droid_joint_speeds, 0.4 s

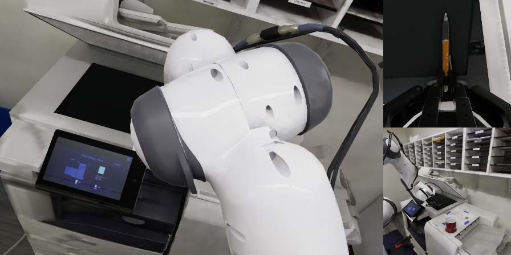R joints 59 37 -41 -124 -50 184 86, 601 236 15, 55 -7 -84, -12 -99 1, 14. Camera -75 240 727, 71 -9 -70, 9 -97 21

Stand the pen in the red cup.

[-0.03, -0.01, 0.03, 0.00, 0.05, -0.02, -0.06, 0.99]
